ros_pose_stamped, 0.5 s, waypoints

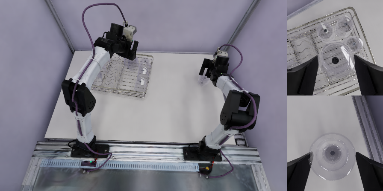R 471 -390 133, 81 -21 -56, -25 -97 0, 89. L 493 108 251, 66 -38 -65, -49 -87 2, 68. Camera -150 14 889, 50 1 -87, 3 -100 1
right_pose: {position: {x: 0.4713, y: -0.3900, z: 0.1330}, orientation: {x: 0.875, y: -0.112, z: 0.468, w: 0.059}}
right_gripper: {position: 0.0892}
left_pose: {position: {x: 0.4926, y: 0.1075, z: 0.2508}, orientation: {x: 0.880, y: -0.226, z: 0.402, w: 0.114}}
left_gripper: {position: 0.0678}

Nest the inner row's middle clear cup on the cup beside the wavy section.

right_pose: {position: {x: 0.4369, y: -0.3428, z: 0.2070}, orientation: {x: 0.873, y: -0.145, z: 0.464, w: -0.038}}
right_gripper: {position: 0.0898}
left_pose: {position: {x: 0.4531, y: 0.0897, z: 0.2867}, orientation: {x: 0.860, y: 0.005, z: 0.353, w: 0.370}}
left_gripper: {position: 0.0500}
